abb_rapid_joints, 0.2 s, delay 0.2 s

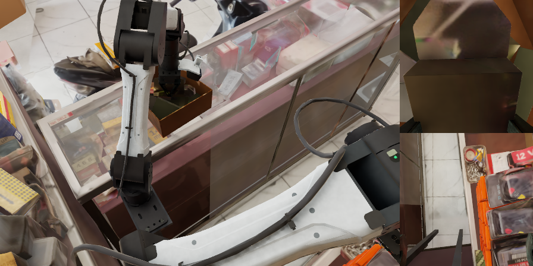R joints -12 77 98 -83 -5 -11, 276 -194 511, 48 -1 -88, 0 -100 1, 98. L joints 50 133 96 -61 -2 78, 253 456 177, -12 -8 -99, -46 -88 13, 55. Camera -33 -198 957, 29 48 -83, 85 -52 0
T_ROB_R: MoveAbsJ [-12.1,76.6,98.1,-83.3,-5.2,-11.0], vmax, fine, tool0;
T_ROB_R: g_MoveTo 98.2;
T_ROB_L: MoveAbsJ [49.7,132.9,95.7,-61.0,-2.1,77.6], vmax, fine, tool0;
T_ROB_L: g_MoveTo 54.9;

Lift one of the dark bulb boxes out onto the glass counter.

T_ROB_L: MoveAbsJ [49.9,131.1,97.7,-62.8,-3.1,76.9], vmax, fine, tool0;
T_ROB_L: g_MoveTo 49.8;
